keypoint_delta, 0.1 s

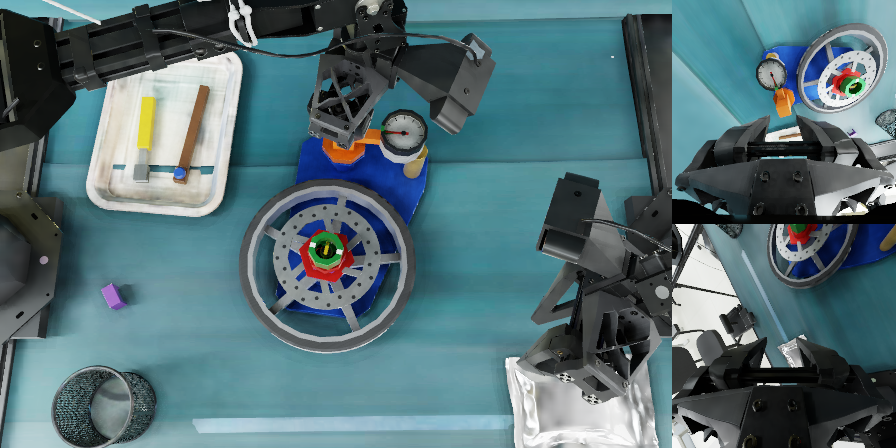R 190 583 54, -46 87 -18, 43 40 81, 51. L 18 593 309, -1 100 0, -40 0 -92, 45. Camera 775, -1 96 28, 100 1 0

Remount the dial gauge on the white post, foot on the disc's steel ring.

R500500500498498496502502503 L488507505517501491485501509
